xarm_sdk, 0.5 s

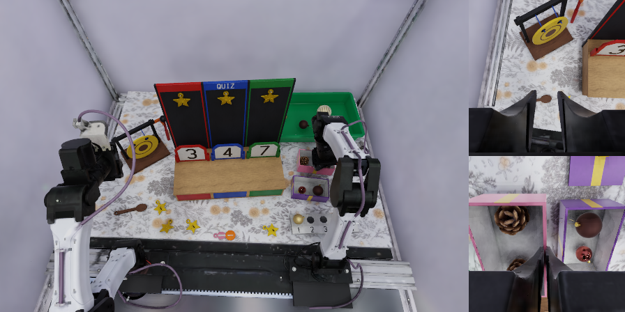R 357 -328 80, -8 -36 -93, -100 9 5, 3. L 226 338 304, 81 12 -58, 14 -99 -1, 28. Camera -148 -20 999, 51 1 -86, 4 -100 1
right.set_servo_cartesian([356.8, -327.5, 79.7, 177.1, -21.6, -93.9])
right.set_gripper_position(31)
left.set_servo_cartesian([225.9, 338.3, 303.6, -179.5, -54.8, 7.7])
left.set_gripper_position(282)

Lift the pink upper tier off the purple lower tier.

right.set_servo_cartesian([365.4, -330.5, 57.3, 179.9, -21.3, -94.6])
right.set_gripper_position(0)
left.set_servo_cartesian([226.1, 338.5, 303.6, -179.4, -54.9, 7.7])
left.set_gripper_position(283)
